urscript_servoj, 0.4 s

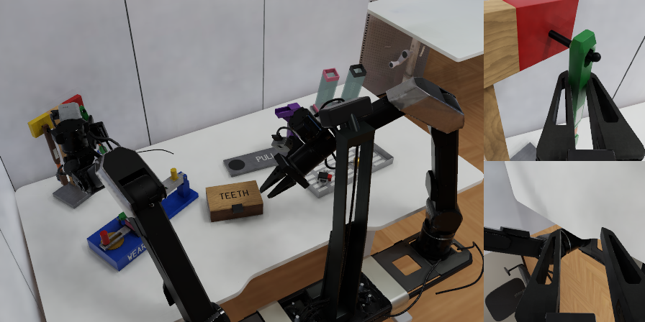R joints 57 102 -66 3 19 72, 198 63 130, 12 78 -61, -6 -61 -79, 33. L joints 15 123 -82 -43 -36 -9, 573 376 213, 93 -35 -3, -35 -93 14, 15. Camera -504 504 922, 68 -36 -65, -48 -88 -1
servoj([0.9904, 1.7856, -1.1542, 0.0507, 0.3264, 1.2486]) # right
rq_move(168) # right
servoj([0.2645, 2.1392, -1.4273, -0.7418, -0.6269, -0.1634]) # left
rq_move(216) # left

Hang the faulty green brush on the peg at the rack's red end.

rq_move(166) # right
servoj([0.2443, 2.1396, -1.4816, -0.6397, -0.5451, -0.1593]) # left
rq_move(255) # left
